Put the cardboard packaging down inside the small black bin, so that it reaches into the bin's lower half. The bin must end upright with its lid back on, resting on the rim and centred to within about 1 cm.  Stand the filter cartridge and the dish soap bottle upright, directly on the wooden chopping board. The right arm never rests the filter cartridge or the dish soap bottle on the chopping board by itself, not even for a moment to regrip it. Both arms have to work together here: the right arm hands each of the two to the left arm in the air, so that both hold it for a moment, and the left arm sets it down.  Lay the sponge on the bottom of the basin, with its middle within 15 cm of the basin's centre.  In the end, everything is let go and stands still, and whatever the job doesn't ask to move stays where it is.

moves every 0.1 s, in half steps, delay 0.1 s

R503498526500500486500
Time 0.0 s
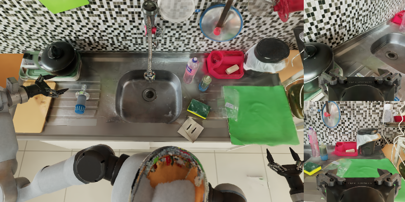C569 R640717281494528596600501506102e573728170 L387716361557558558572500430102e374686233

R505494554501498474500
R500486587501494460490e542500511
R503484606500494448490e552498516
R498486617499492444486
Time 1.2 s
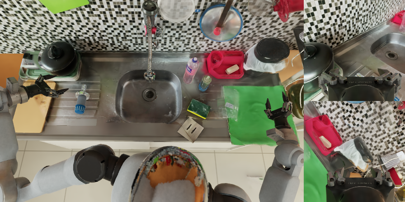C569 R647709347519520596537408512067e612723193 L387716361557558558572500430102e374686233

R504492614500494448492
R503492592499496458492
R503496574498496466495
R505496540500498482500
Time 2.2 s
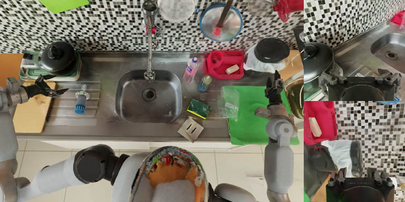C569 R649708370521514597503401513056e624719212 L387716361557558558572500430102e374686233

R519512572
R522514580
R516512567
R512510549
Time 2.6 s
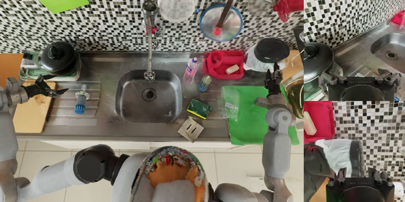C569 R652710383521513597502401513056e624721223 L387716361557558558572500430102e374686233

R508506535500500500489
R508504529500500500489
R504502518500500502460
R501502506500500502460
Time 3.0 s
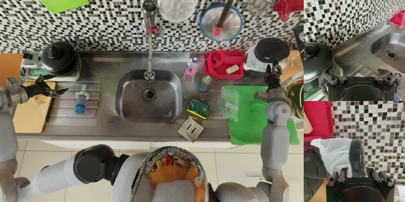C569 R654711390521514597503401513037e624722230 L387716361557558558572500430102e374686233

R498502502500500500464
R496500502500500500477
R498500500500500500477
R498500500500500500477
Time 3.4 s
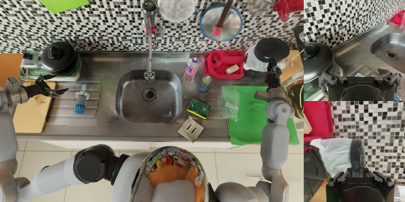C569 R654711390521514597503401513024e624722231 L387716361557558558572500430102e374686233

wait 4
R500478498
R499454494
R492456465504502500490
R488466437506504499490
R474494404504502498490
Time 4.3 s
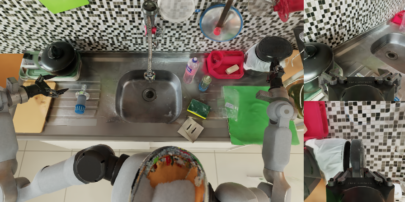C569 R652706384523513597504401512024e624721224 L387716361557558558572500430102e374686233

R468498383508502497490
R462502374508502497490
R458508372
R451516375504496498490
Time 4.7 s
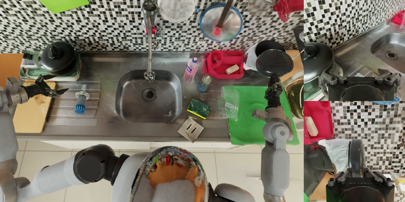C569 R646706359524508597503400508024e618720199 L387716361557558558572500430102e374686233

R445524380504494498490
R438542387500488500490
R433548393500484500490
R433556397498484500490
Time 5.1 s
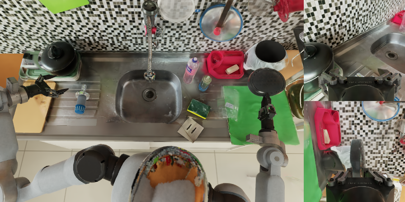C569 R633713336516505599501400505024e604715174 L387716361557558558572500430102e374686233

R430562402496482500490
R430560404498482500490
R432562404498482502490
R432564404496480502490
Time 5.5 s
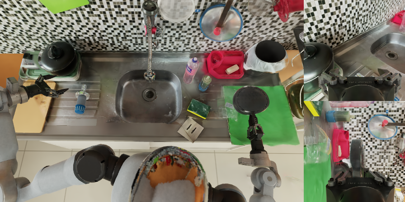C569 R617725317501506600500400506024e588706158 L387716361557558558572500430102e374686233

R434566403496480500490
R441562413496484500490
R446558420494488503490
R450554434494496503490
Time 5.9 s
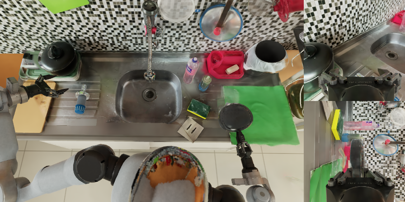C569 R603736299488508599498400508024e577696149 L387716361557558558572500430102e374686233

R455554445494504501490e469456478
R460552456494514501490e455464481
R459556461492520503490
R469540476495516505490
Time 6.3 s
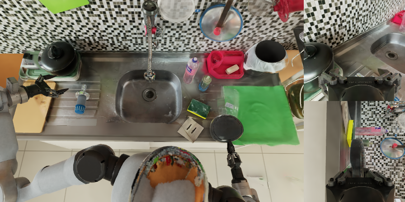C569 R595748289497513599499401513024e568690145 L387716361557558558572500430102e374686233

R482528488498510502490
R494524499
R498526500
R502514502
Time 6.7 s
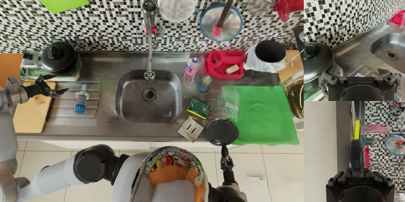C569 R593754287501514599500401514024e562691144 L387716361557558558572500430102e374686233

R502506500
hold
hold
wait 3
R500498500500498500527 L529500488502508498500
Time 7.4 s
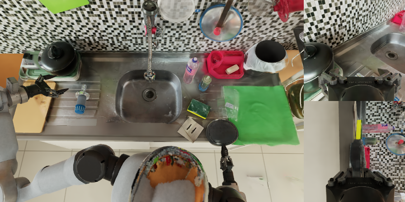C569 R593755287501513599500401513024e562692145 L387716361557558558572500430102e374686233

R500498500500498500527 L558500479505514493500
R500500500500500500523 L595500466507524489500
R500500500500500500508 L618500457506530487500e503484477
L629504454508532487500e501476478
